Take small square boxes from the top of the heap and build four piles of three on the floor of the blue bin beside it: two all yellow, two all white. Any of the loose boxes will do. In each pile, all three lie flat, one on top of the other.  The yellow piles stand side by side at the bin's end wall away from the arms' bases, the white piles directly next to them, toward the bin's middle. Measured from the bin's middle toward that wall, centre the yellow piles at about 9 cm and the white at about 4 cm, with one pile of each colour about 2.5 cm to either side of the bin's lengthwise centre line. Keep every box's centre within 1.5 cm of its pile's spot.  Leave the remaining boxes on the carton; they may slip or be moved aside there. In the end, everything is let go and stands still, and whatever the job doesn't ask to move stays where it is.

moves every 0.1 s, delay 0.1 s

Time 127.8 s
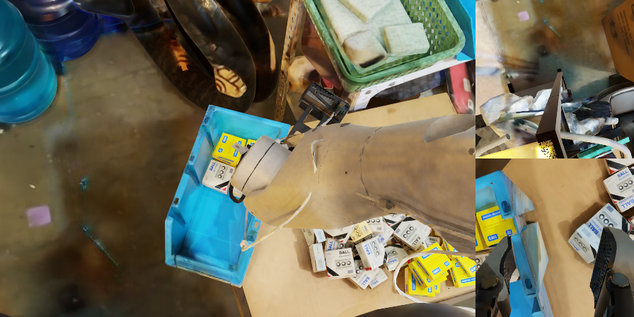C569 R534720330523588542579508439061e558598281 L409639297502583556600499498121e393605187

R565517463490526514500e569495509
R553515456490525514500e567499503
R540513451490523514500e563502498
R527511453491520514500e556504494
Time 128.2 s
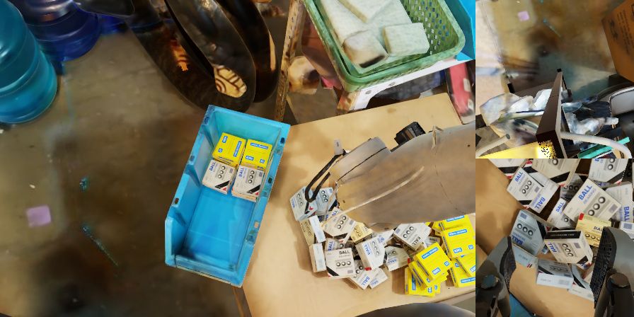C569 R558726314516596522551510415061e583596284 L409639297502583556600499498121e393605187

R516508458493517512500e547506493
R509505467495513509500e535505493
R504503480496508506500e521504495
R501501492498503502500e509501498
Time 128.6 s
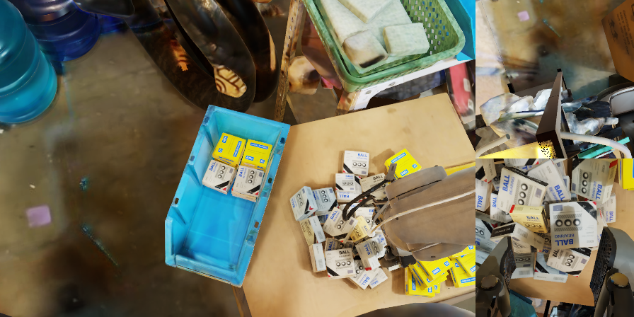C569 R564729299505599511531509405061e600598282 L409639297502583556600499498121e393605187

hold
hold
hold
hold
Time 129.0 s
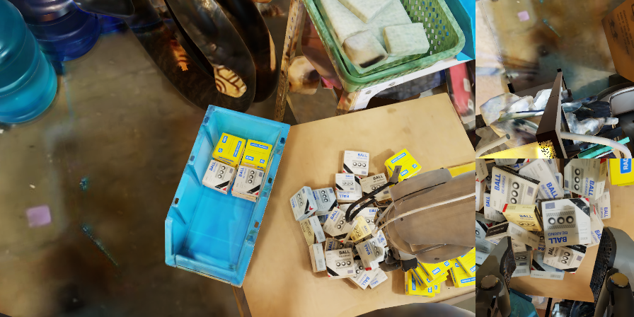C569 R564729298504599510529508405061e602598282 L409639297502583556600499498121e393605187

R501514496507497500500
R502528492515494499500
R504524484508496498500
R501515487
R498510500
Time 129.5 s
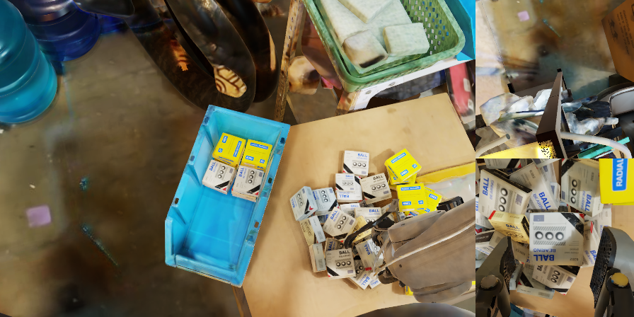C569 R565737296504597523533520408061e599604286 L409639297502583556600499498121e393605187

R497510503
R497510502
R497507501
R497506501
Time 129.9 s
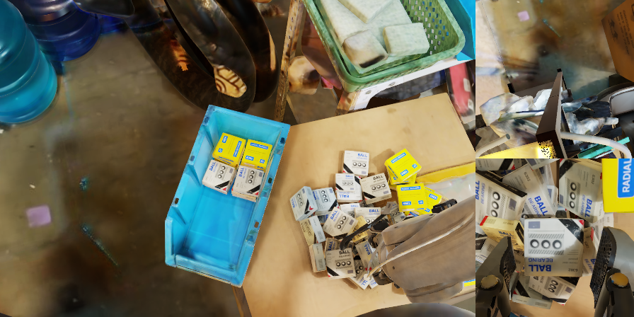C569 R564740296504597523533520408061e597607287 L409639297502583556600499498121e393605187

R498503502500499500460
R499501501500499500460
R499500501500500500460
R499500501500500500460
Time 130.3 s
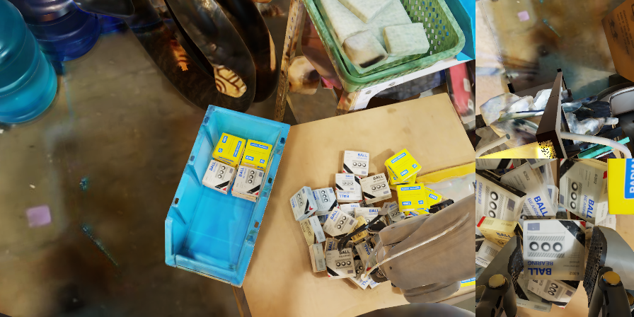C569 R564741296504597523534520408049e596608288 L409639297502583556600499498121e393605187

R500500501500500500460
R500500500
R501492500
R502485500
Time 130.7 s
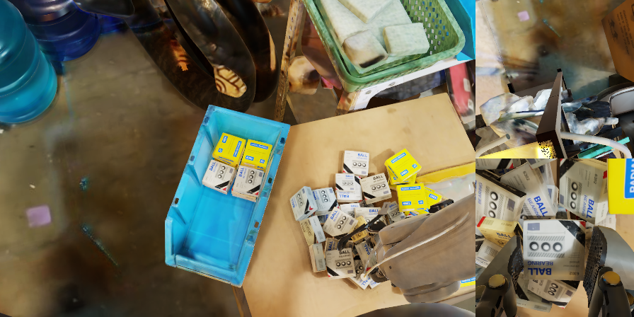C569 R564741296504597522534520408049e596608288 L409639297502583556600499498121e393605187

R501486501
R501490501
R493472506
R485453512
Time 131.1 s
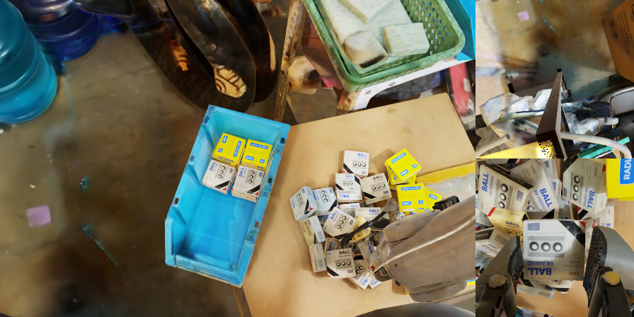C569 R564735296505598522534519408049e598603285 L409639297502583556600499498121e393605187

R485465514
R494487508
hold
hold
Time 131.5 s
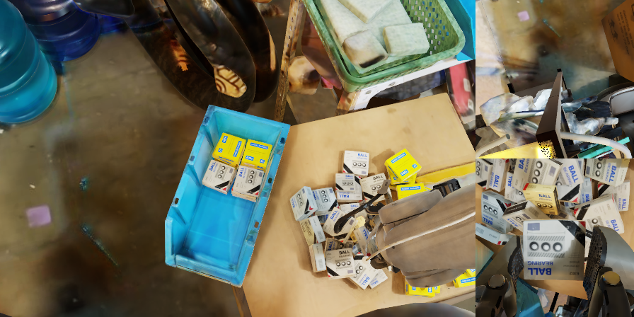C569 R560725299504597523534520408049e599596282 L409639297502583556600499498121e393605187

hold
R487495506502496499490
R474491513503493498490
R471491516503492499490
R472492516503491499490e487503505
R470492516504490498490e486504505
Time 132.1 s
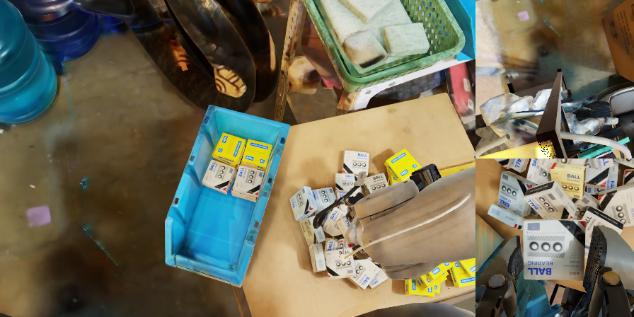C569 R552722304504596526542522412049e593595283 L409639297502583556600499498121e393605187

R466491517504490498490
R466492517504488498490
R466492518505487498490
R467492517505487498490
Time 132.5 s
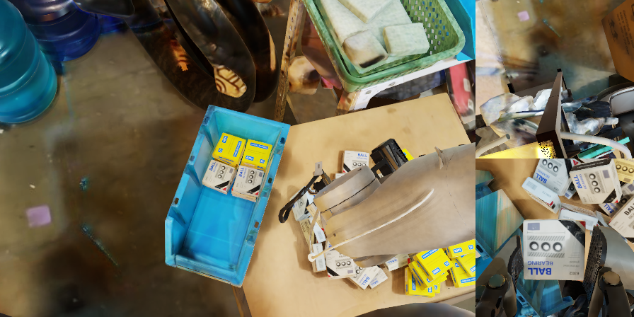C569 R539718311503595532556525421049e585595284 L409639297502583556600499498121e393605187

R466493517505487498490
R466494517505487498490
R468494516505488498490
R467496516505488498490
